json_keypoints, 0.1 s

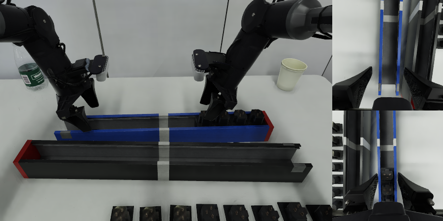R 424 -108 92, -2 35 -94, 100 2 -1, 51. L 418 176 79, 0 -28 -96, -100 -3 1, 82. Camera 8 -5 435, 76 -1 -65, -1 -100 0
{"right": {"points": [426.1, -150.3, 203.7, 388.7, -108.6, 91.8, 459.7, -107.2, 91.2]}, "left": {"points": [417.8, 209.8, 194.1, 366.8, 174.8, 79.4, 468.3, 177.7, 78.3]}}

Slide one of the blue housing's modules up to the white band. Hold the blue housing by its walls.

{"right": {"points": [425.7, -147.1, 200.3, 388.3, -104.6, 88.6, 459.8, -102.9, 88.2]}, "left": {"points": [417.7, 209.8, 194.1, 366.7, 174.8, 79.4, 468.2, 177.6, 78.3]}}
